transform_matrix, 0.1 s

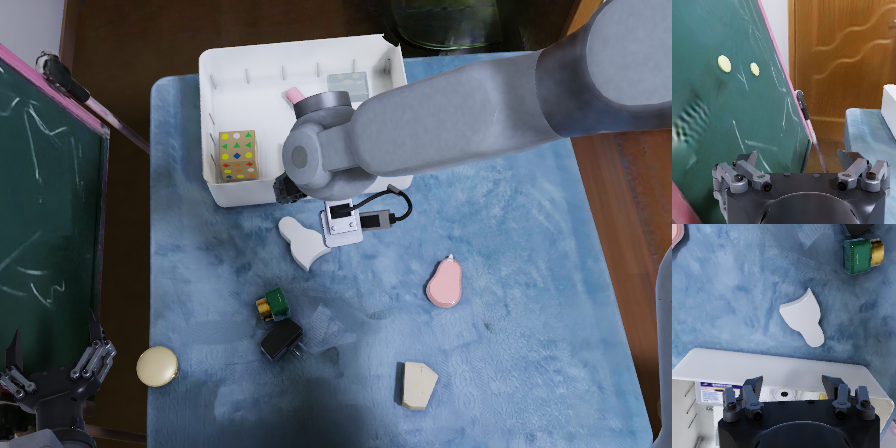R 571 -157 118, 37 -5 -93, 18 98 2, 68. L 535 219 132, 94 -13 -30, -14 -99 0, 90. Camera 127 22 1016, 39 -19 -90, -44 -90 0
right matrix: -0.913 0.179 0.365 0.571 0.174 0.984 -0.047 -0.157 -0.368 0.021 -0.930 0.118; gripper: 0.068
left matrix: 0.297 -0.138 0.945 0.535 -0.041 -0.990 -0.132 0.219 0.954 0.000 -0.300 0.132; gripper: 0.090

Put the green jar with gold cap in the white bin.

right matrix: -0.924 0.153 0.350 0.545 0.147 0.988 -0.043 -0.130 -0.352 0.011 -0.936 0.112; gripper: 0.067
